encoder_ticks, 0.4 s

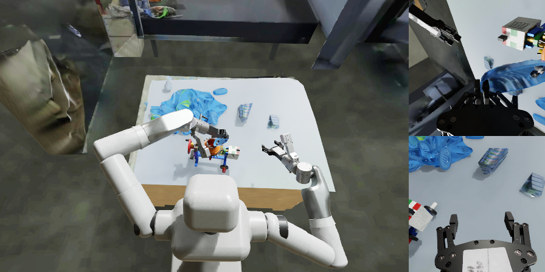R joints -33 59 35 -124 63 40 11, 437 -321 237, 81 35 -47, 38 -92 -2, 69. L joints -120 31 117 -94 1 -36 -16, 426 -79 328, 9 -77 -63, 23 63 -74, 4. Camera -122 19 1243, 51 1 -86, 3 -100 1
1673,2724,2444,642,2767,2501,2174,69,679,2401,3381,973,2056,1644,1862,4

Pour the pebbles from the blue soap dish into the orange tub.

1673,2724,2444,642,2767,2501,2174,70,732,2517,3382,903,2071,1727,1969,0
